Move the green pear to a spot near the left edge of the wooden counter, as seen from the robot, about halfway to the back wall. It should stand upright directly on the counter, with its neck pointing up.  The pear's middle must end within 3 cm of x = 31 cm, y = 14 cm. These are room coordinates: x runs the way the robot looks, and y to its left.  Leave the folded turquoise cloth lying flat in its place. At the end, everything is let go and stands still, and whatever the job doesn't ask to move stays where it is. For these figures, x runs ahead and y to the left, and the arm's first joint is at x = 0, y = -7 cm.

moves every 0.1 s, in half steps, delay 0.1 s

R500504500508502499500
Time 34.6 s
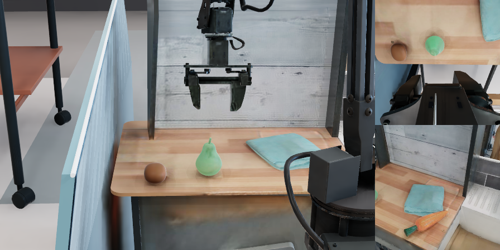C522 R510573447500597476400499497045

R494504503520504500500
R492506501530506499500
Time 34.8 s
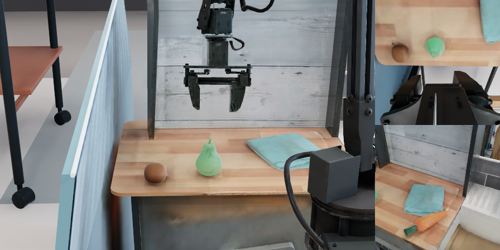C522 R510574448499598479400498498045

R492506501536506496500
R490506497538504496500
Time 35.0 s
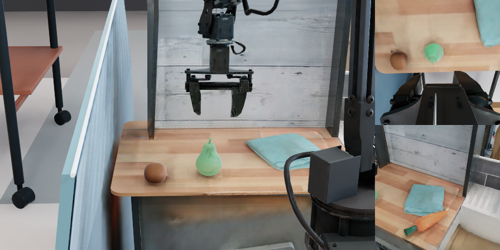C522 R511576449500599489400500502045

R490506497538504498500
R490506497538504498500
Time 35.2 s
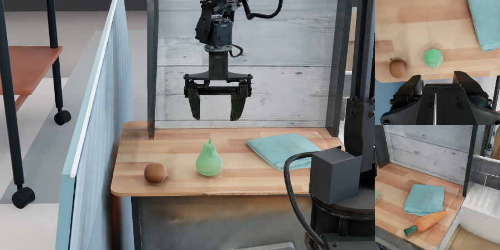C522 R511577449501600502400501505045

R490506497538504498500
R488506497536502498500
